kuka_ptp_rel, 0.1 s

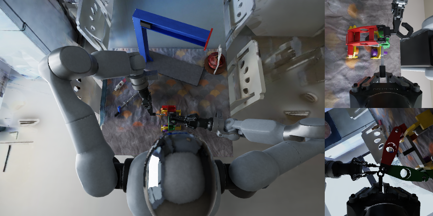R joints -1 28 -98 108 151 -28 -38, 282 -18 167, 16 99 -5, -49 3 -87, 10. L joints -50 -69 124 -95 -84 21 57, 313 97 150, -48 -24 -84, -87 0 50, 15. Camera -8 28 1217, 31 1 -95, 2 -100 -1

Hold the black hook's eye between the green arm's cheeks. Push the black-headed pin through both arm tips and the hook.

R: PTP_REL {A1 0.65, A2 -0.97, A3 -0.22, A4 1.96, A5 1.16, A6 2.32, A7 2.58}
R: GRIP(0.0)
L: GRIP(0.0)
